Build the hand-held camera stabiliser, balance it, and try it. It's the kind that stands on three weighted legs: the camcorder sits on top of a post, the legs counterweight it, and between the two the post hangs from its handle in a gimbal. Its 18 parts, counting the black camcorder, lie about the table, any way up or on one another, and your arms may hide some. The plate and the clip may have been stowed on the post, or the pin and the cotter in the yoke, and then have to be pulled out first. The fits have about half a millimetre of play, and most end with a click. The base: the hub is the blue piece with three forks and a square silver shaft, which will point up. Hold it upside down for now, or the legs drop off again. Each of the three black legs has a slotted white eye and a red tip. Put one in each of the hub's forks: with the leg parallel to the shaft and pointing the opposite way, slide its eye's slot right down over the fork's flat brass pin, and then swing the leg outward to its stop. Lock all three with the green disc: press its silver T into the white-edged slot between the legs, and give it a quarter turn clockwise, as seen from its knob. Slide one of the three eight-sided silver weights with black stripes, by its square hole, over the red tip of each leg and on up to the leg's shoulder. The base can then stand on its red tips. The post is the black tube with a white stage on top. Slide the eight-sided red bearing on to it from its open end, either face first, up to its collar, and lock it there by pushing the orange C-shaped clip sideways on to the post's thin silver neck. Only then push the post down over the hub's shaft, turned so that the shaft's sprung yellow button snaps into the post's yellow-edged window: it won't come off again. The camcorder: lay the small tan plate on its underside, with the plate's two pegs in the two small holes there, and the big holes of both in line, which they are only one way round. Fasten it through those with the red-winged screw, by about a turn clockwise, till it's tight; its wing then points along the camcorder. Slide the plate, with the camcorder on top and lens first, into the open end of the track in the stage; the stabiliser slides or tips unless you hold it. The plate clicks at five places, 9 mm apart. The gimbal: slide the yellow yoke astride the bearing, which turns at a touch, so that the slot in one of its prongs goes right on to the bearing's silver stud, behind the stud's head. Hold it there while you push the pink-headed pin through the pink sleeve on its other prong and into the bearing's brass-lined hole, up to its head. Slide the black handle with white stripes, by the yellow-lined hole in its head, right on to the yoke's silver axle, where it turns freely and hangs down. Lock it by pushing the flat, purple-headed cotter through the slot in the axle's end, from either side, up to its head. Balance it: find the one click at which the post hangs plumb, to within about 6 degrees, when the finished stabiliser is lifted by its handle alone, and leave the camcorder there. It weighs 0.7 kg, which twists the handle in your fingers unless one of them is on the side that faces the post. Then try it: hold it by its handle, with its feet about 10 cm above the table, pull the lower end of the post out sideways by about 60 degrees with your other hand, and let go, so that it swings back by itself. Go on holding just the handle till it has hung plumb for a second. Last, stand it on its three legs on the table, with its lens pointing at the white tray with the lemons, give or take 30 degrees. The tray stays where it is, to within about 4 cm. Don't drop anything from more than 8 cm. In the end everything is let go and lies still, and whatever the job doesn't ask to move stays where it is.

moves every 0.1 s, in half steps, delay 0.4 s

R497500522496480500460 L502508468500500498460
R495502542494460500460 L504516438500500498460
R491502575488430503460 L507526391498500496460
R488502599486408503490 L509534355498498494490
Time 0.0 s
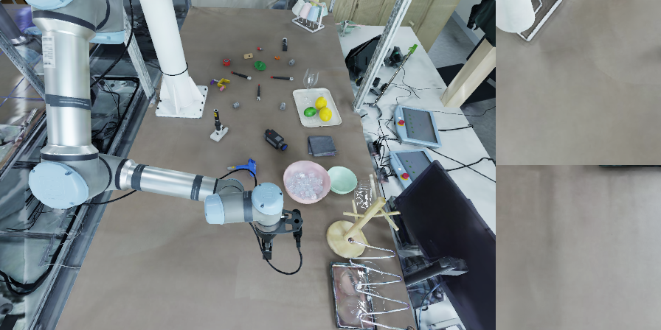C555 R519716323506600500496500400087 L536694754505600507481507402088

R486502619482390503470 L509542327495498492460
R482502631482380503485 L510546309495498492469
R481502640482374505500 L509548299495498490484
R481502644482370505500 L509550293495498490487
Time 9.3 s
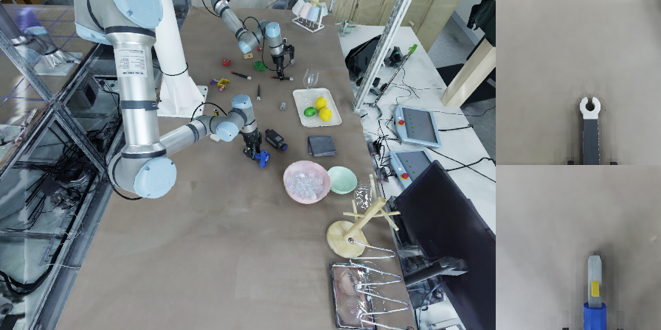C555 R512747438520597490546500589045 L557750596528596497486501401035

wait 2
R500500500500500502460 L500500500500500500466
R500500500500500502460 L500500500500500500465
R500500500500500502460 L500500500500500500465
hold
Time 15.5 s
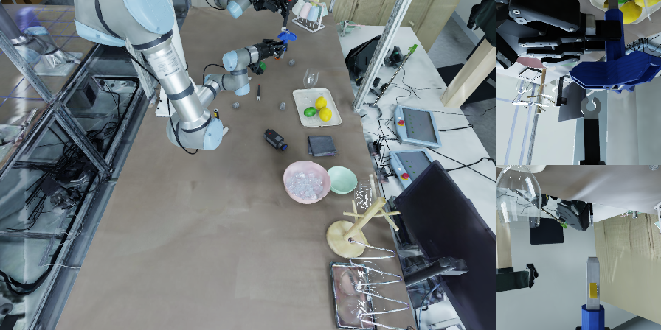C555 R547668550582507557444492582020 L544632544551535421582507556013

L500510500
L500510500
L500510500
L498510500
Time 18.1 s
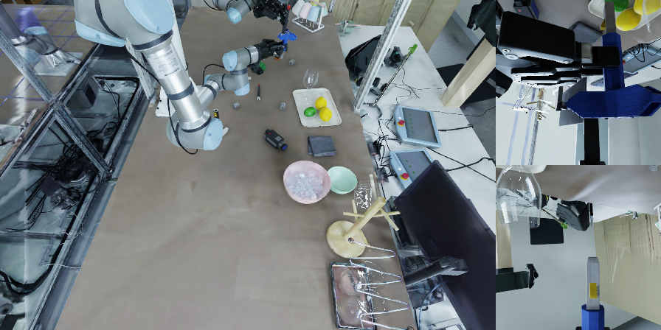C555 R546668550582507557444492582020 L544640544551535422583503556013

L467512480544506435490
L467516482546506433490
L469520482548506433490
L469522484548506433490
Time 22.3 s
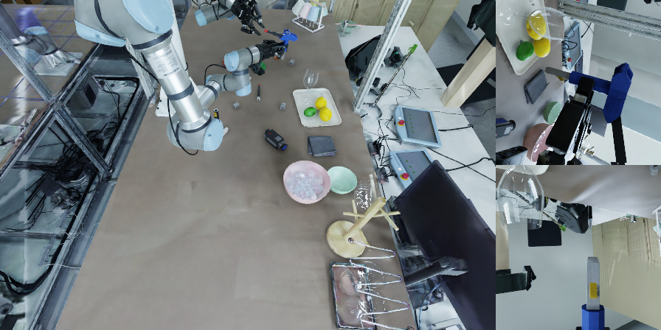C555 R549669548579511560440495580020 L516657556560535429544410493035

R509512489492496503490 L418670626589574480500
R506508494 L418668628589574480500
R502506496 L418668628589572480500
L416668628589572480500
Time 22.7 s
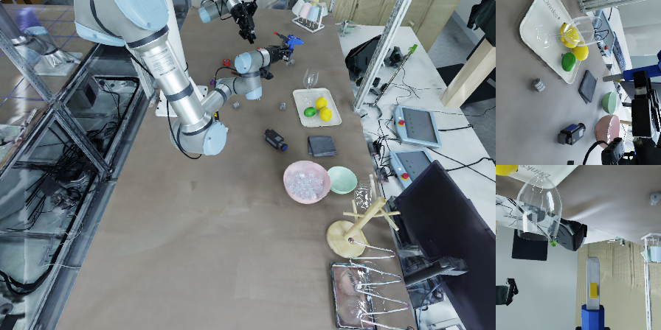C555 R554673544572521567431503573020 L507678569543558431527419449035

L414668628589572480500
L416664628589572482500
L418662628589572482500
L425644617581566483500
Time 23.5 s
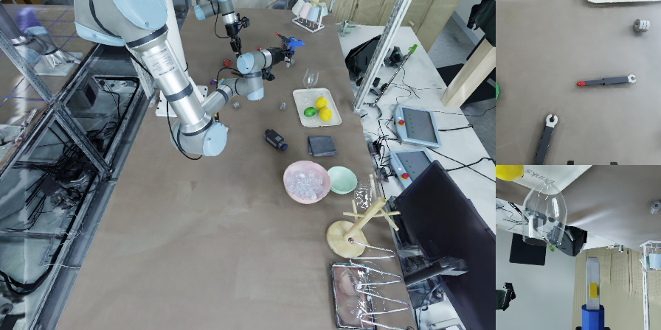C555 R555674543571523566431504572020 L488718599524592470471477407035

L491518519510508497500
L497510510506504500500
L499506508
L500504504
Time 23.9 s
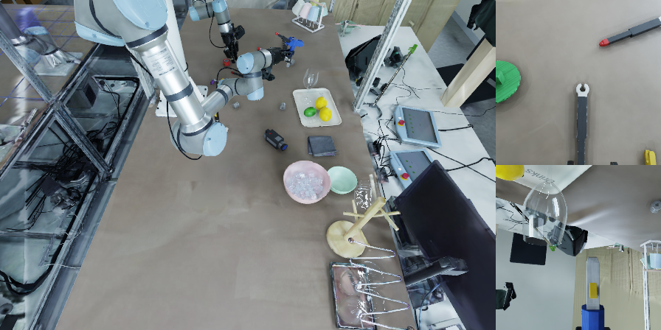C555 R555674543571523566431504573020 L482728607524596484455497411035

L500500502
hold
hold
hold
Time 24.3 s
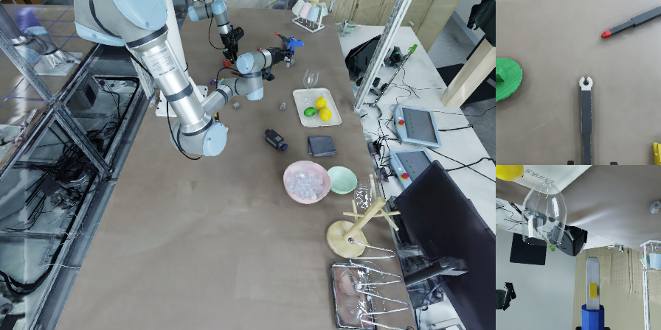C555 R554674544571523566431504572020 L482730608525596487453500412035

hold
L517522489
L533546480498498498500
L546570473
L556584468
L550584473
L543580477
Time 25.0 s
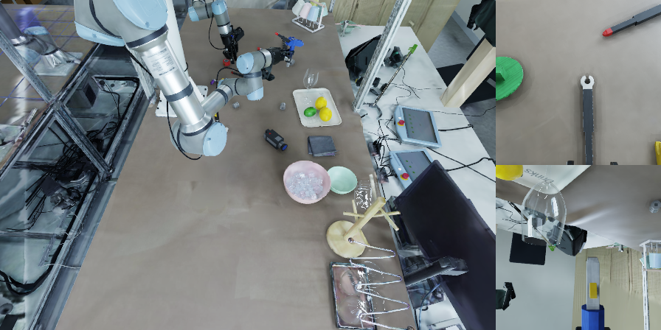C555 R554674544571523566431504572020 L482731608524596487453500412035

L533574482
L525568486
L517550491
L512534493
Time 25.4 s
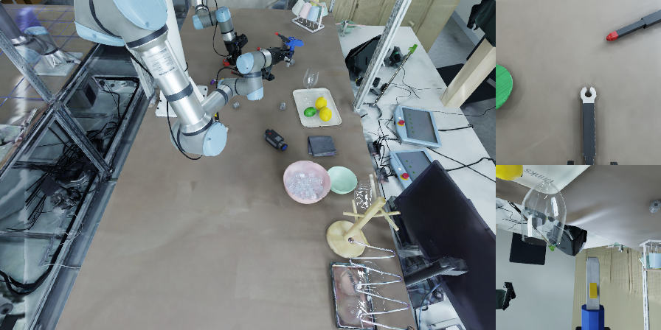C555 R554674544571523566431504572020 L488741605525596487453500411035

L506520496
L504510498
L502506500
hold
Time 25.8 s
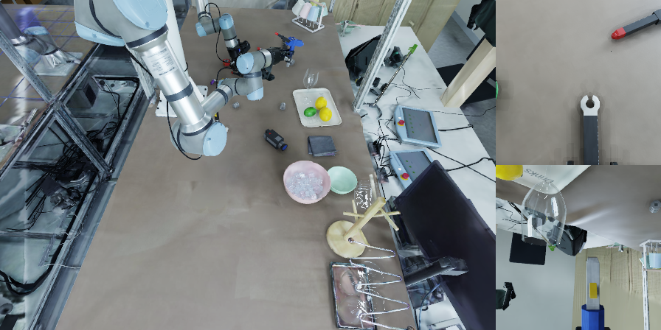C555 R554674544571523566431504572020 L491748603525596487454500411035

hold
hold
hold
hold
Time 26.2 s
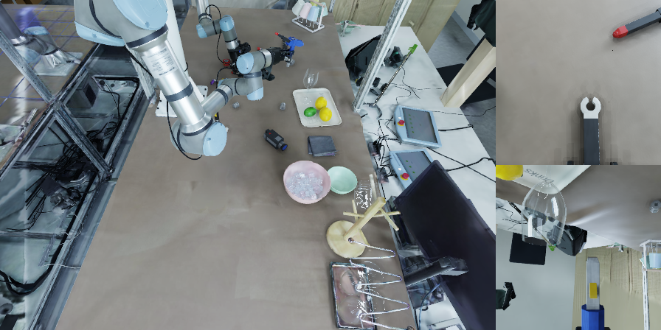C555 R554674544571523566431504572020 L492749603525596487453500411035

hold
L500498500498500500465
L500498500498500500465
L500498500498500500465
hold
L500500502500500500472
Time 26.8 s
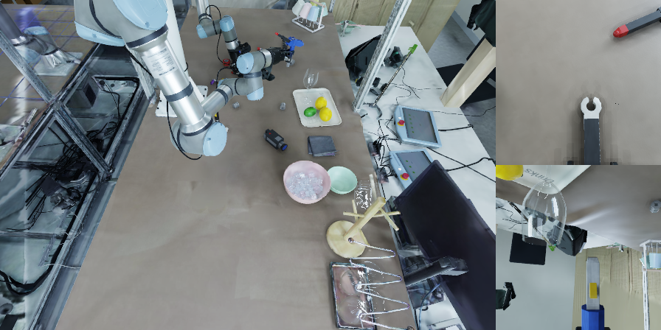C555 R554674544571523566431504572020 L492749603525596487453500412035

L500500500500500500486
L500500500500500500487
L500500500500500500487
hold
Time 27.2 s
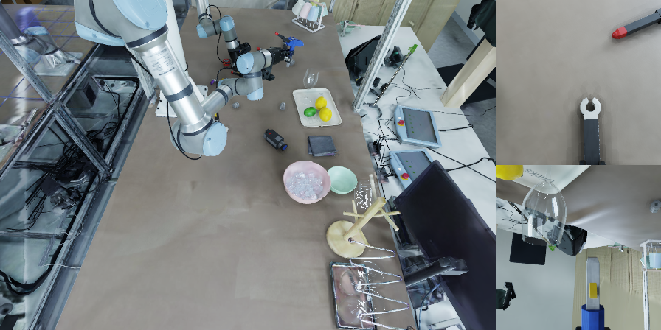C555 R554674544571523566431504572020 L492749603525596486453499412013

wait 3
L500476500
L500452500
L505414492506510494490
L511384483509520487490
L526356468517540477490
L539338457524556468490
L555326446534572462490
L564320438539580457490
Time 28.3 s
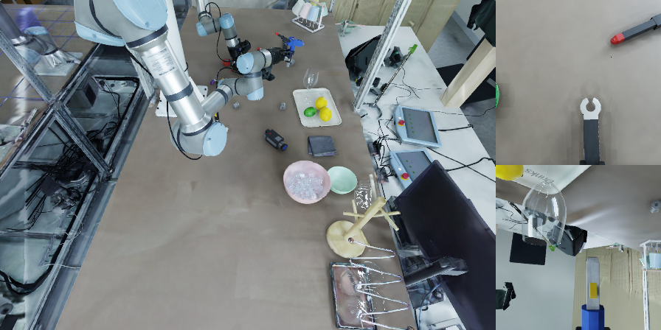C555 R555674544571523566431504572020 L492743603526596486452501412013

L572318433547584455490
L578318431551586453490
L582318431557586454490
L586320430561586454490
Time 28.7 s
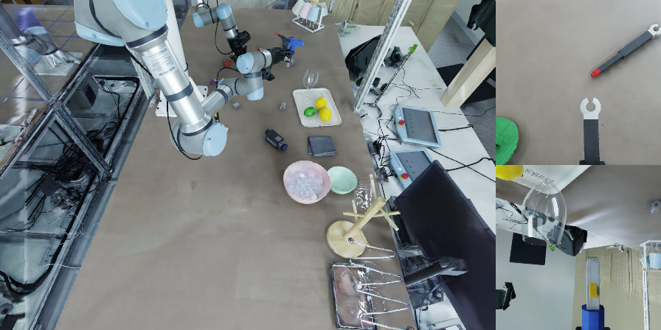C555 R555674544571523566431504572020 L496726598534593489436514425013

L592322430567584456490
L596324428571582457490
L600326427576578459490
L604328427580576459490
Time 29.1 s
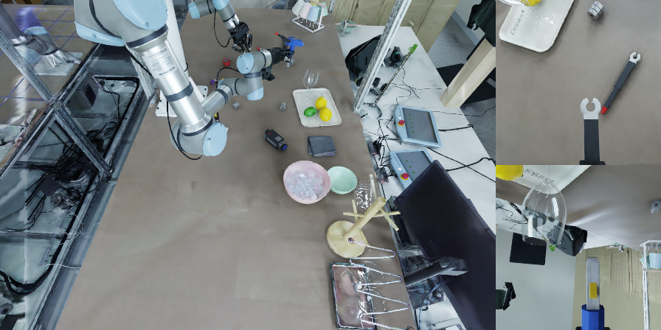C555 R555674544571523566431504572020 L507702589550586493419544462013

L609332425584574461490
L613336425588572462490
L617342424594568466490
L621344424596564466490
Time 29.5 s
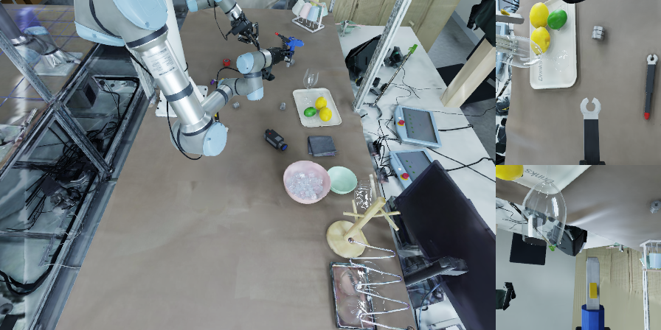C555 R555674544571523566431504572020 L517684581562579498421562500013

L625348424600558469490
L627352424600554469490
L620368430595546474490
L610382437587540478490
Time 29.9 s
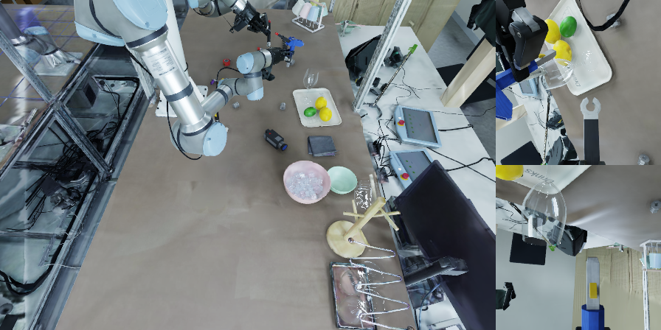C555 R555674544571523566431504572020 L532663571575566504442563551013

L593404448573532483490
L579424457561526486490
L562452464547518489490
L546476471536512492490
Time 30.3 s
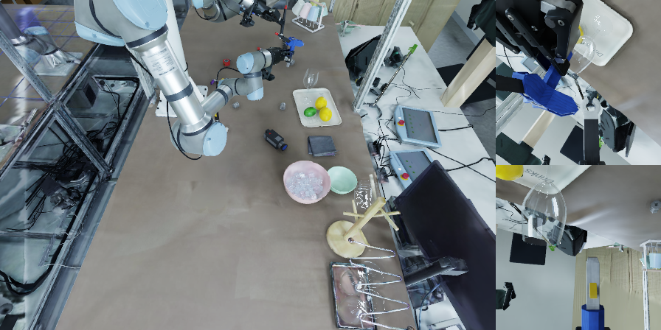C555 R555674544571523566431504572020 L547646562584553511464541583013

L529502476524508494490
L515520481514504497490
L505520488508502499490
L501518490
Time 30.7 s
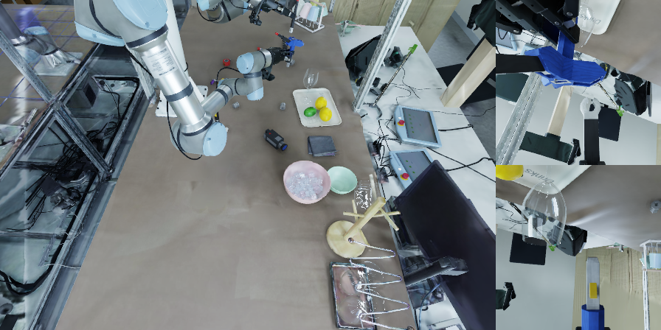C555 R555674544571523566431504572020 L556638558588545514474521594013

L498512494
L498506496
L498504496
hold
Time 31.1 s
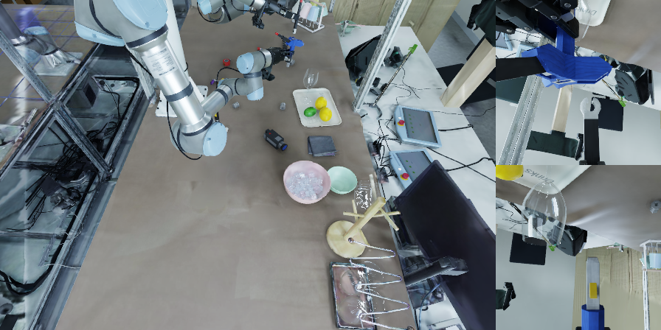C555 R555674544571523566431504572020 L558640556589543515476516596013

hold
hold
hold
hold
hold
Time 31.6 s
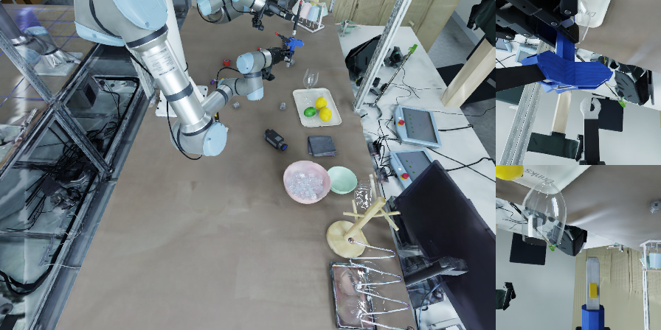C555 R555674544571523566431504572020 L558641555589543515476515596013

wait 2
L500502500
L500504498
L500506496500500502490
L500508496
L500510496
L498510496
L498512498
L498512498
L498514498
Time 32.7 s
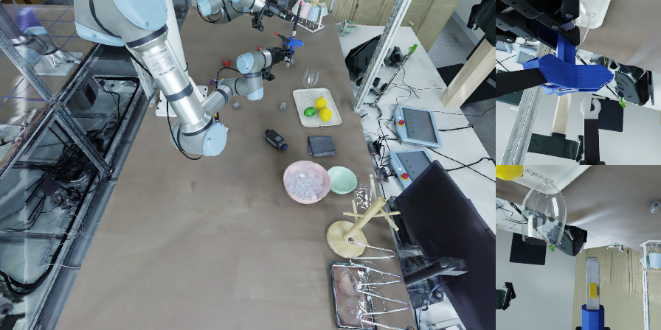C555 R555674544571523566431504572020 L558641555589544515476515596013

L498516498
L498518498
L498520498
L498520498
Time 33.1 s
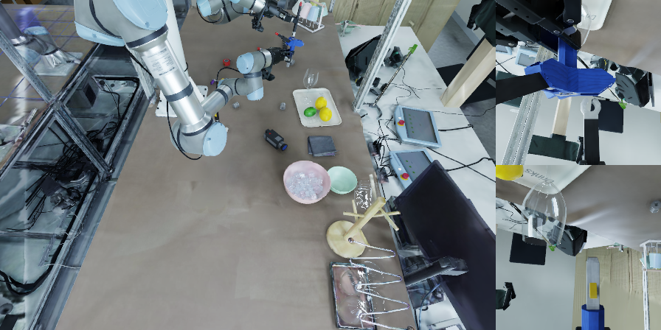C555 R555674544571523566431504572020 L557642554588544515476515596013

L498522498
L498522498
L498520500
L498520500
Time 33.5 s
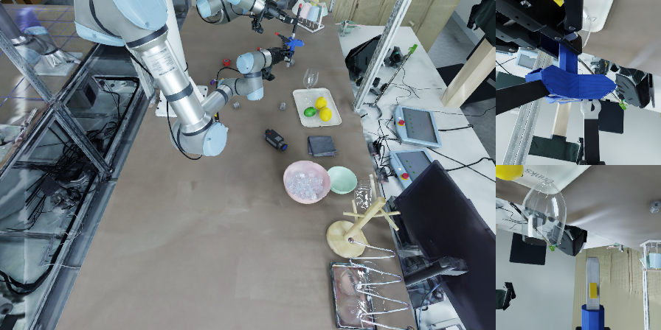C555 R555674544571523566431504572020 L557644554588544515476515596013

L498516500
L500514500
L500510500
L500508500
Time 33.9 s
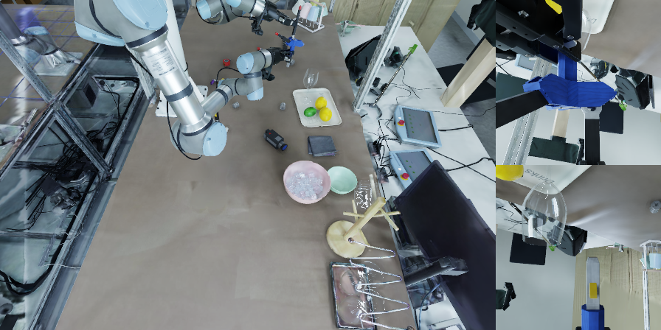C555 R555674544571523566431504572020 L557646554588544515476515596013

L500506502
L500504502
hold
hold
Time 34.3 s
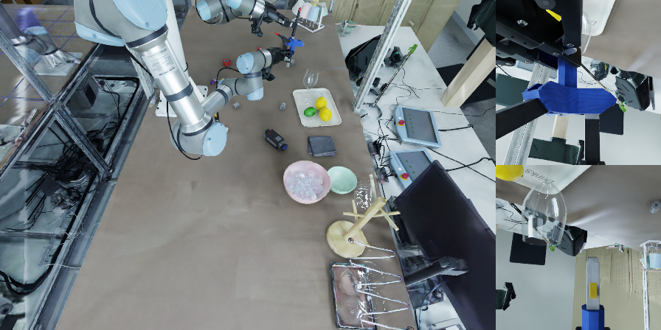C555 R555674544571523566431504572020 L557647553588544515476515596013

hold
hold
hold
hold
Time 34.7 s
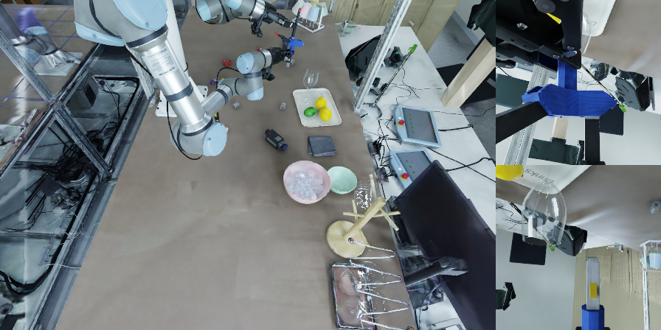C555 R554674544571523566431504572020 L557648554588544515476515596013

L498500506488498497490
L497502512476496496490
L495504520457494491490
L492506525443492488490
L490510529433490486490
L488514531427488485490
L488516531423486483490
L488520531421486483490
L488524529419486483490
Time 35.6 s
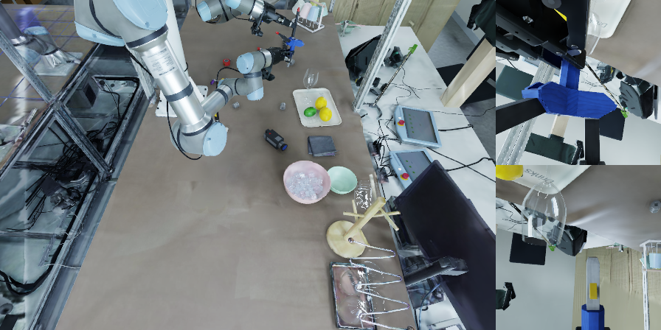C555 R554674544571523566431504572020 L556649556590543510474533591013

L486526529419486483490
L486528525419486483490
L487530523421486483490
L487528519427488485490
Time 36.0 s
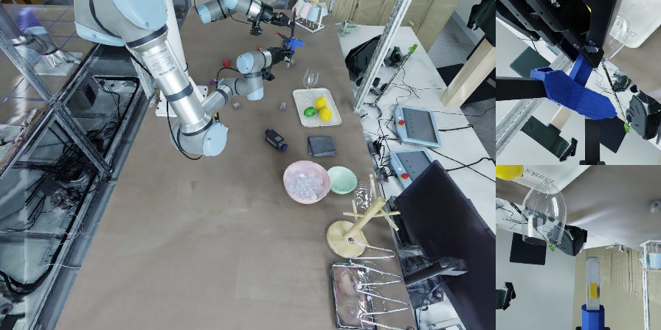C555 R555674544571523566431504572020 L555651560592539503473558577013

L491526515435490486490
L493518508453494491490
L494512504470496494490
L496506502482498497490
